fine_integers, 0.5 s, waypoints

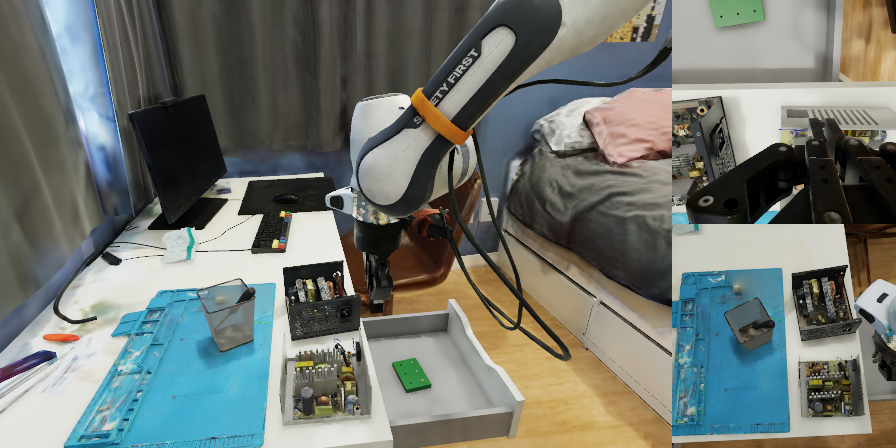R 471 165 141, -1 0 -100, -94 35 1, 4. Camera -1 456 535, 83 -38 -40, -43 -90 -2
47087,16508,14056,17905,-25742,-142,404

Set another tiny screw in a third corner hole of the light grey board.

40043,23636,13397,17845,-25876,-50,44
